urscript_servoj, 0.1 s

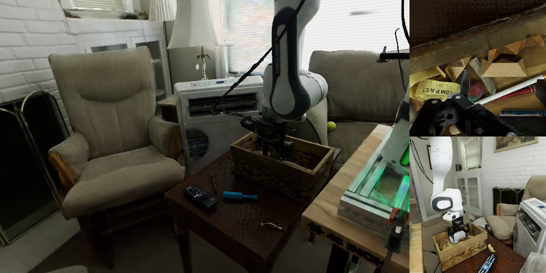R joints 10 37 1 -154 10 191 105, 346 45 66, 0 -2 -100, 97 -24 0, 77. Camera -13 666 512, 68 -59 -43, -68 -73 -7
servoj([0.1695, 0.6508, 0.0120, -2.6807, 0.1737, 3.3388, 1.8343])
rq_move(21)

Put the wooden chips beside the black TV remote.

servoj([0.1381, 0.6787, 0.0281, -2.6511, 0.1554, 3.3396, 1.8241])
rq_move(19)
